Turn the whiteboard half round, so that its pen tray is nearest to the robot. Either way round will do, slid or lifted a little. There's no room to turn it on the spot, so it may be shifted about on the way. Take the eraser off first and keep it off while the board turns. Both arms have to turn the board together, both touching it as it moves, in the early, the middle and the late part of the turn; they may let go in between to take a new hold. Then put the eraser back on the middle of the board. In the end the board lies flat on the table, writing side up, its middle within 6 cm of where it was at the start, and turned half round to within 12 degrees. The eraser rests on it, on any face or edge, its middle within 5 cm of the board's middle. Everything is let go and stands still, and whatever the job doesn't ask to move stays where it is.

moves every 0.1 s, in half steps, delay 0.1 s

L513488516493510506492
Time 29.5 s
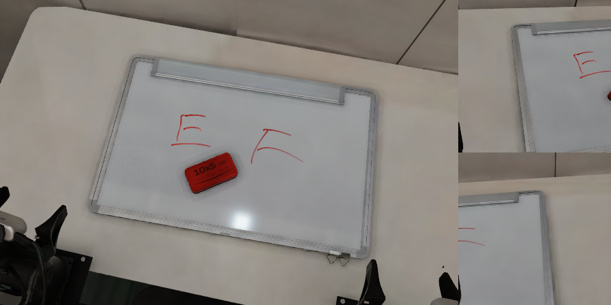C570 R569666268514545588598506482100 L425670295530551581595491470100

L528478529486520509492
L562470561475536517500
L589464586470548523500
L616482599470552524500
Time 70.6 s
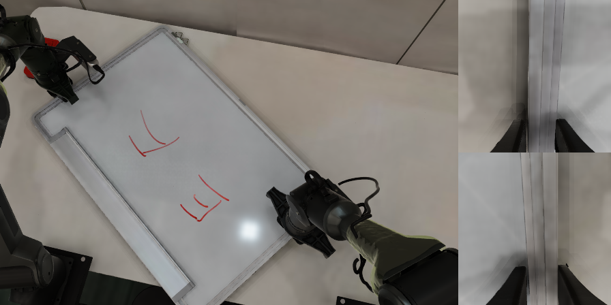C570 R538728296501600496567497426018 L405729371503600495574494433019

R555486597504466501500 L486490450502482502490
R562484593504468499490 L504490448502482502490
R568484590504468499490 L513490444502482502490
R571482587504468501504 L525490442502482502490
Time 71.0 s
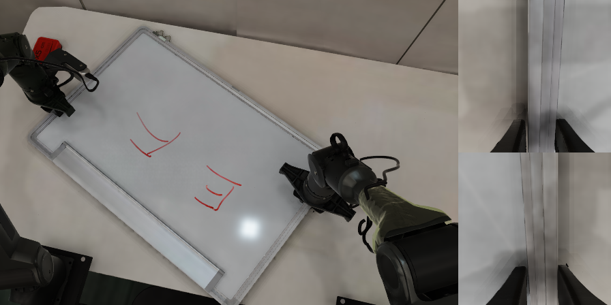C570 R547728309501600496578497437018 L404729362503600495583495445019

R575482587504470501500 L535490442502482502490
R579482584504470499490 L545488442504482501490
R578480582504470499490 L551488440505482503490
R578478582504470501504 L557488439504482501490
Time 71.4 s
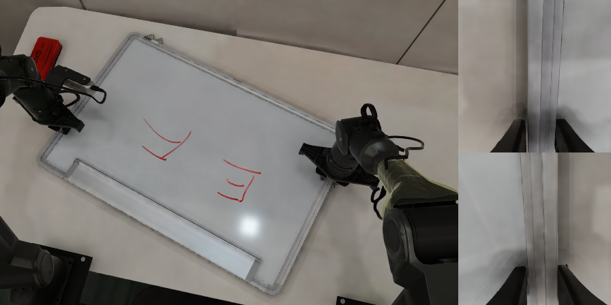C570 R559728321501600495587497451018 L409729350503600495591495459019

R580478581504470501500 L563488438504482501490
R578476580504470501490 L569488439504482501490
R578474580504470501490 L573488438504482501490
R573474575504472501504 L574486442504482501490
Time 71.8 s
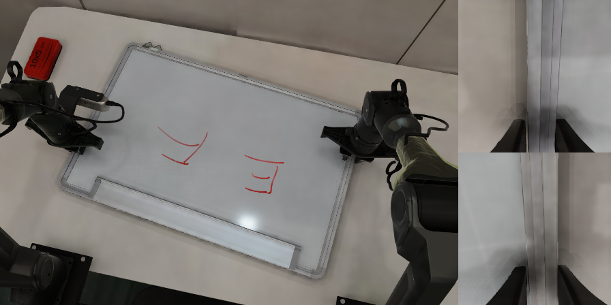C570 R572729334501600495594498466018 L419729338502600495597497474019

R568472572504472499500 L572486444504484501490
R555478558504478499490 L561490457504488501490
R543484548504482501490 L551494469504492499490
R522496528504490501504 L527498490
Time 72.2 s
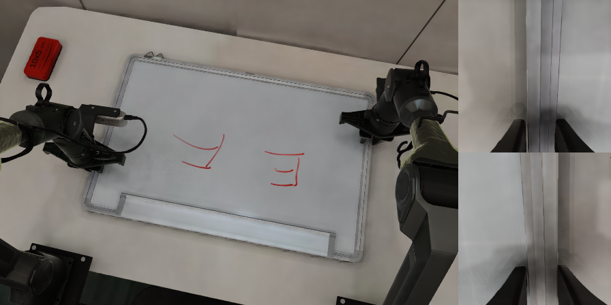C570 R582730344501600495598498479018 L430729327501600496599498487018

R506504511 L509502504504506499504
R503500504504498499490 L502500510504510499500
R503500504 L502498510504510499490
R502500502502500500504 L502498510504510499490
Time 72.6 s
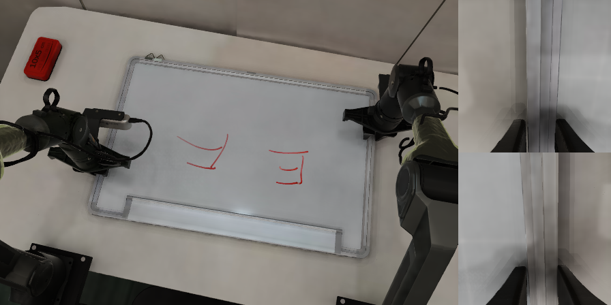C570 R583730345500600495598499481018 L432729326501600496599498489018

L502498510504510499504
R502500502502498500490 L502498510504510499500
L502498510504510499490
R502500502502498500504 L502500508504510499490
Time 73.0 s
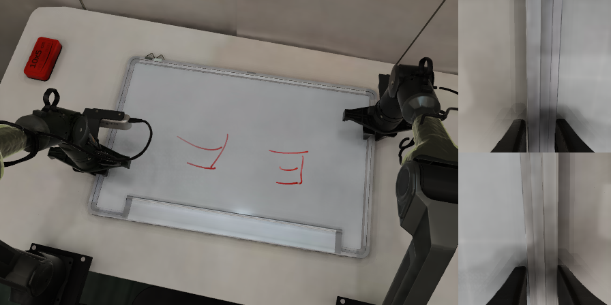C570 R583730345500600495598499481018 L432729326501600496599498489018

L502500508504508499504
R502500502502498500490 L502500508504508499500
L502498508504506499490
R502500502502500500504 L502498508504506499490
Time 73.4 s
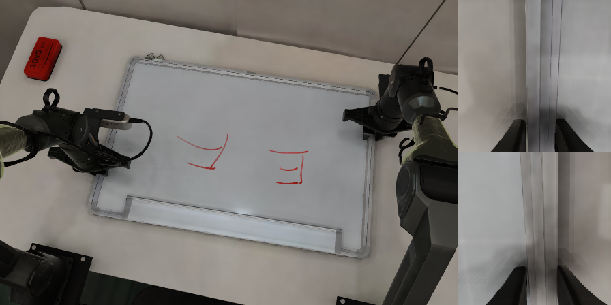C570 R583730345500600496598499481018 L432729326501600496599498489018

L502500508504506499504
R502500500502500500490 L502500508502508500500
R500500500 L502498508504508499490
R500500502500500500504 L502498508504506499490
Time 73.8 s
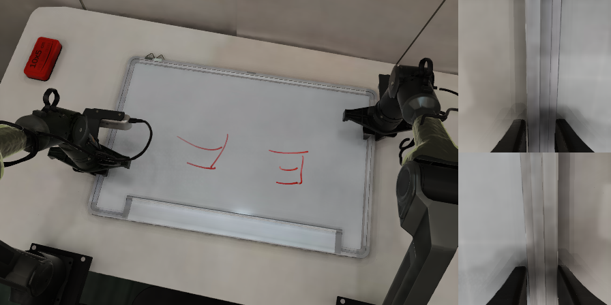C570 R583730345501600496598499481018 L432729326501600496599498488018

L502500508502506500504
L502500508502506500500
R502486500500500500539 L500470510504506499540
R502474500500500500539 L499444513504508499540
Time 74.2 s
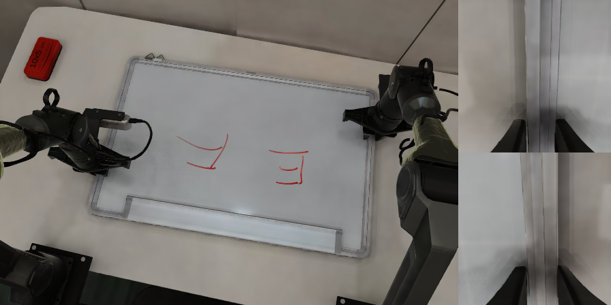C570 R583730345501600496598499482024 L432729326501600496599498488025

R500450502500500500525 L479416545506508499540
R501428504502502500506 L458402572506510499540
R500402498506502499500 L434424604510512498528
R498390490508502500500 L421452622512514500511
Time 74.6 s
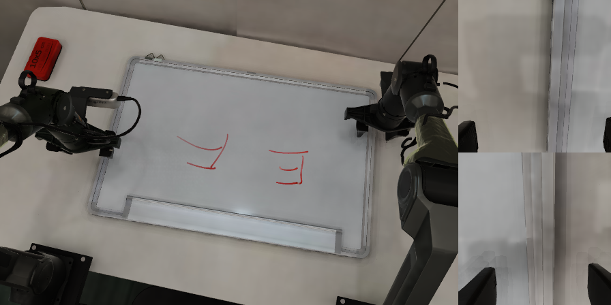C570 R583725345501600496598499483056 L427717336503600502599497490085

R493398465512502500500 L417478632514514499500
R486414444514502499500 L417494633512514498500
R485446426516502499500 L420498635512514498500
R484470424520502498500 L422498637513512495500
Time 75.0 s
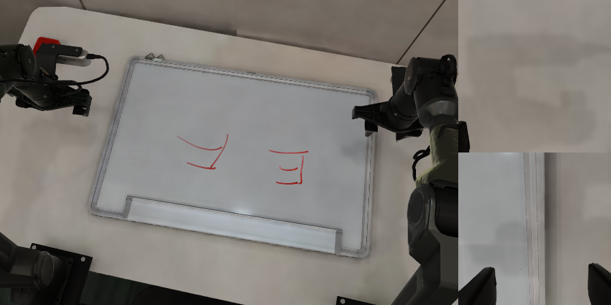C570 R582711337502600500599498483056 L412714360503599513599498487091

R484484432522502498500 L424504634513512495500
R486486440522504498500 L425510632513512495500
R490486451520504498500 L436520617511512496500
R492486461518504498500 L448526603509512496500
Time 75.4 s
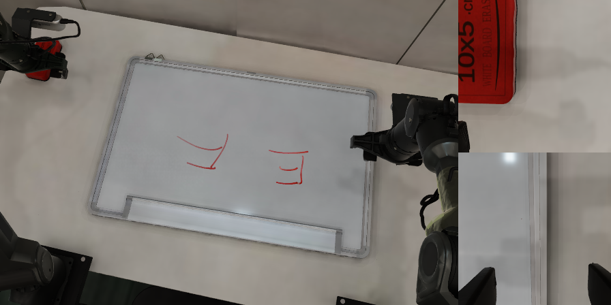C570 R579709324502600508599499484056 L397716384505597522599498485091

R494488473514504497500 L466524574505512495500
R498488480512504498500 L478520553503510495500
R500488492510506498500 L495508527502510498500
R500488500508504498500 L507498513500510498500
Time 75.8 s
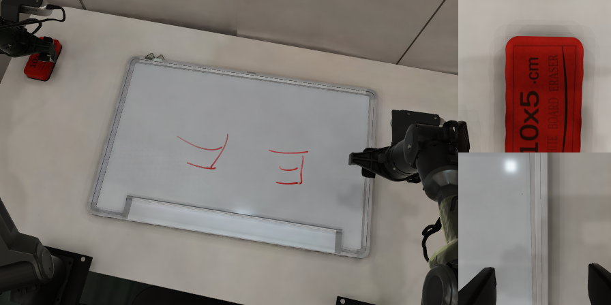C570 R578709318503599513599499484056 L388722396507596526599497484091

R501488506506504499500 L513494503500508498500
R502488508506504499500 L515492501500508498500
R502488508506504499500 L514492499498508498500
R502488508506504499500 L514492499498508498500
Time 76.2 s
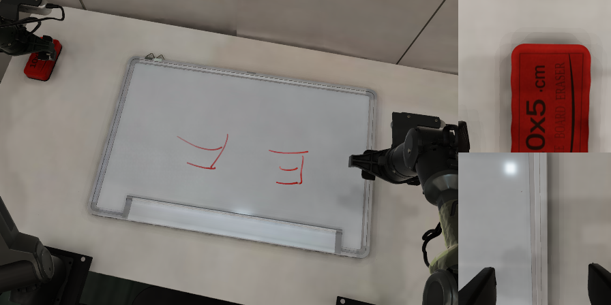C570 R578709317503599514599499484056 L387722397507596526599497484091

R502488508504504501500 L514492499498508498500
R502488508504504501500 L514494499498508498500
R501490506 L514494499498508498500
R501490506 L514494499498508498500
R501490506 L514494499498508498500
R501490506 L514492499500508498500
R501490506 L512494500500508498500
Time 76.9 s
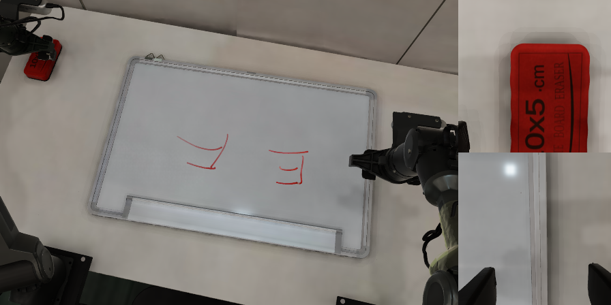C570 R578708317504599515599499483056 L387722397507596526599497483091

R499492506 L511496502
R499494506 L508496500
R501496504 L508496500
R501496504 L508496500
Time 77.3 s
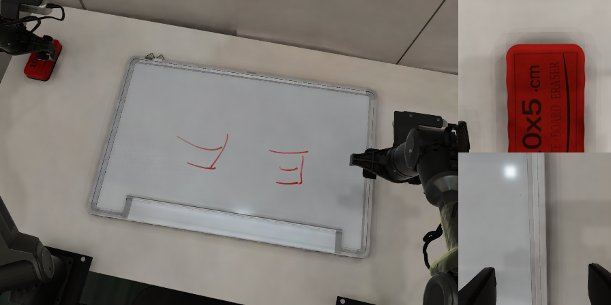C570 R579708318504599516598499483056 L388722397508596526598497481091

R501496504 L508496500
R499496504 L508496500
R498496502 L508496500
R498496502 L506496501
R498498502 L506496501
L502498502
hold
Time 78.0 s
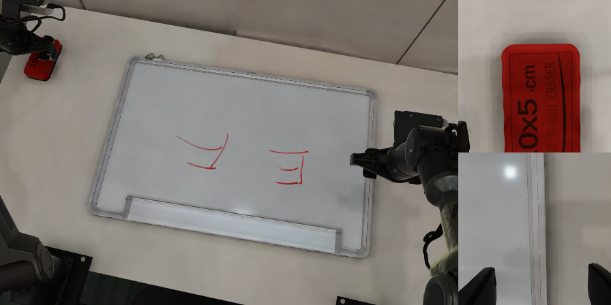C570 R579708318504599516598499482056 L389721397509596525598496480091

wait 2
L505512503
L507528503
L505540503
L502548502
L502544498
L502534498
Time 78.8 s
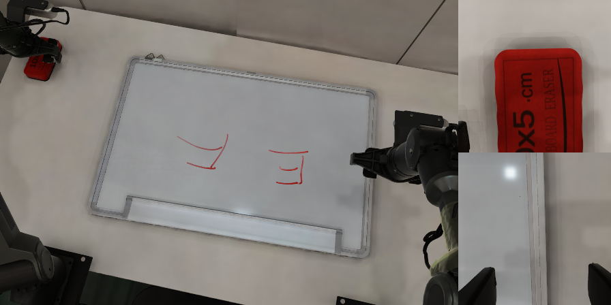C570 R579707318504599516598499482056 L389726398509596526598496480091

L500522498
L500514498
L502510498
L501510496
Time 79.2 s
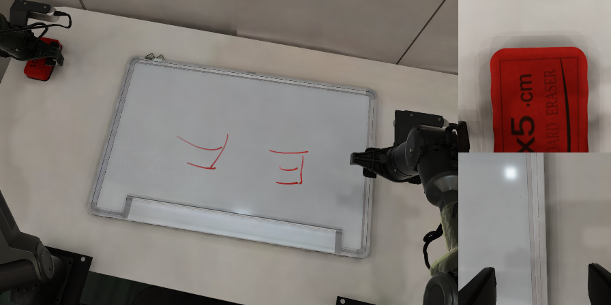C570 R579707318504599516598499482056 L389728398509596526598496480091

L501510496
L501510496
L502508498
L500508498
L500508498
L500508498
L500506498
L502506498
L502506498
L500506498
L500506498
L500506498
L500506498
L500506498498498500460
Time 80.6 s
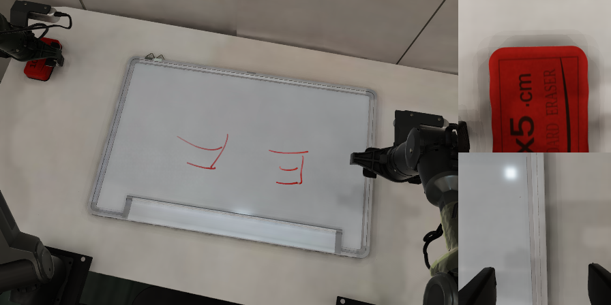C570 R579707318504599516598499482056 L389729398509596526598496480091

L500506498500498500460
L502504498500500500470
L500502498500500500489
L500502498500500500491
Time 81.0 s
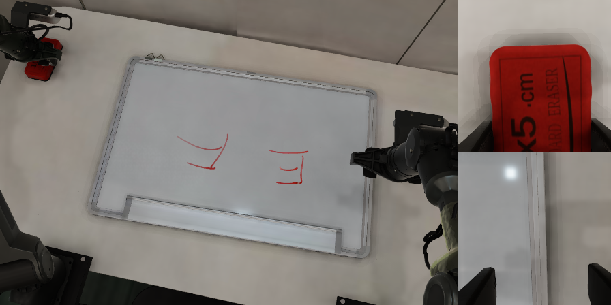C570 R579707318504599516598499482056 L389729398509596526598496480055

L500502498500500500492
L500502498500500500492
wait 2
L500490498
L500480498
L500458498
L500434498
L498422502
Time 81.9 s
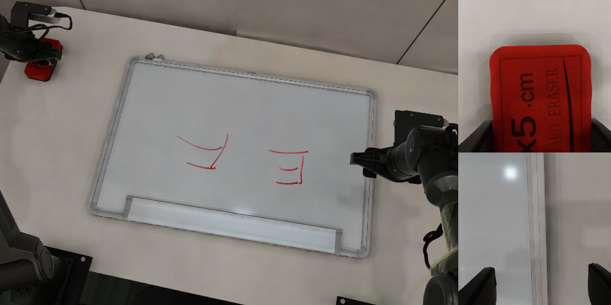C570 R579707318504599516598499482056 L390727397510596524598495479055

L497418507
L495440505
L495462503
L495476503
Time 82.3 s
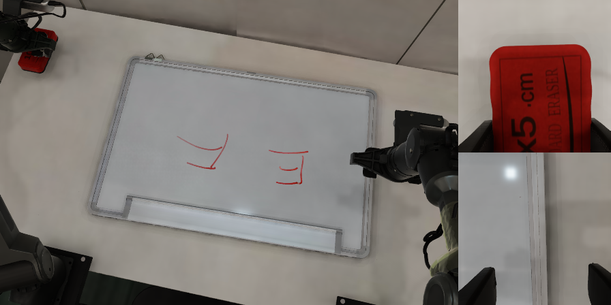C570 R579707318504599516598499482056 L390720398510596525598495479055

L495480503
L495480503
L495482503
L495482503
L495482503
L495482503
L495482503
L495482503
L495482503
L495482503
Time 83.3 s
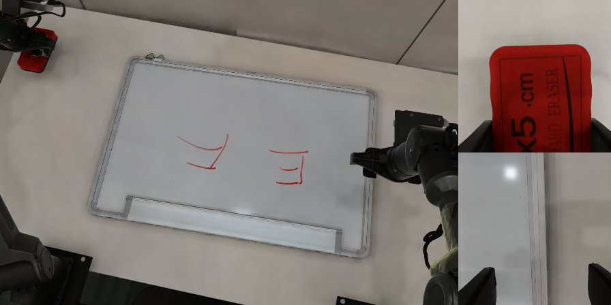C570 R579707318504599516598499482056 L390719397510596525598495480055

L496486503
L498492502
hold
hold
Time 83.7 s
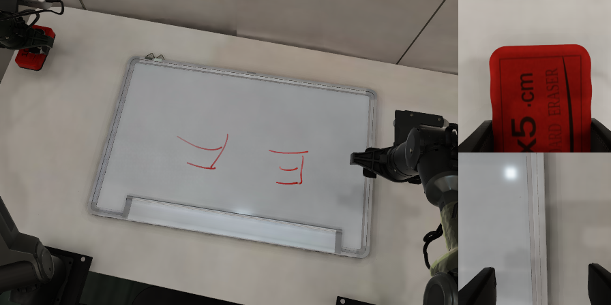C570 R579707318504599516598499482056 L390717398509596526598496480055

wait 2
L522498489
L545496479500502500490
L583496458500506500490
L611496446500508500490
L630498436500508500490
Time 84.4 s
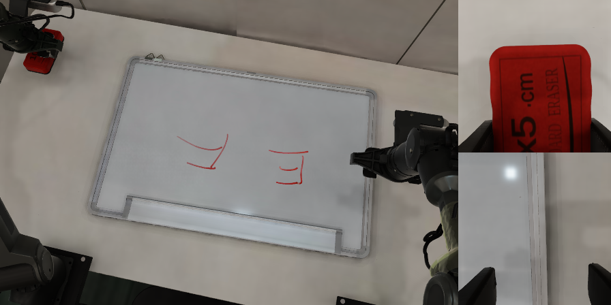C570 R579707318504599516598499482056 L398715393510596525597496478054

L637500433502508502490
L637502433502508502490
L635504431502508500490
L635504431502506500490
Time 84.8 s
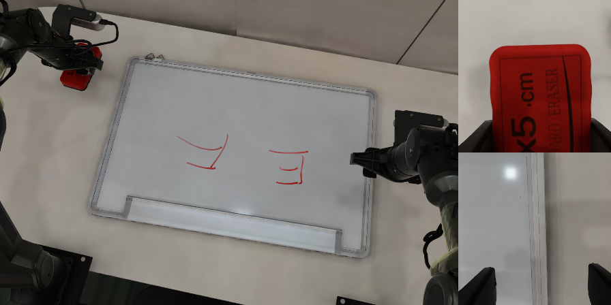C570 R579707318504599516598499482056 L425714380511596524596497471054

L635506431502506500490
L635506431502506500490
L635506429502508500490
L635504429500508500490
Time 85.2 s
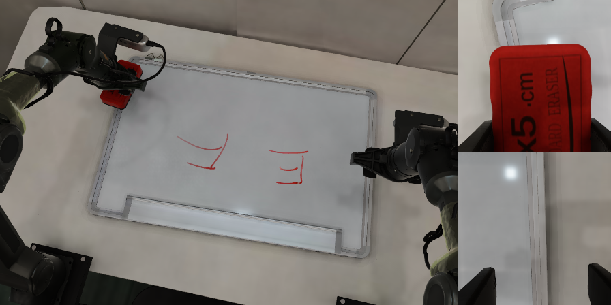C570 R579707318504599516598499482056 L449714369512596524594497467054

L635504429500508500490
L634506427500506500490
L632506426500506500490
L632506428500506502490
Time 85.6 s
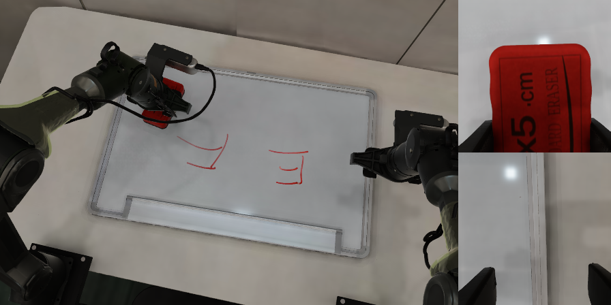C570 R579707318504599516598499482056 L470713358513596524592497462054

L633508430500506502490
L629518433498506502490
L623526434498506502490
L599536445498506502490
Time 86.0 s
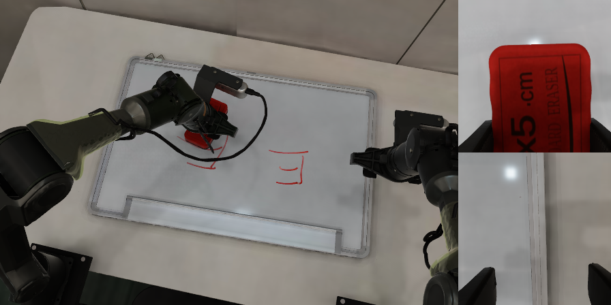C570 R579707318504599516598499482056 L496713345515596524590497457054

L579546455
L550554473
L528558486499500504490
L513554495
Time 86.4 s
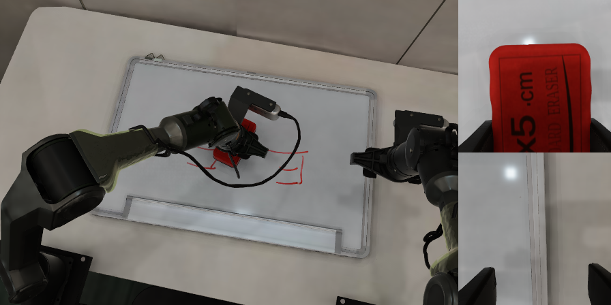C570 R579707318504599516598499482056 L506719340514596523590498456054

L506546501
L504538501
L502534500
L498528498
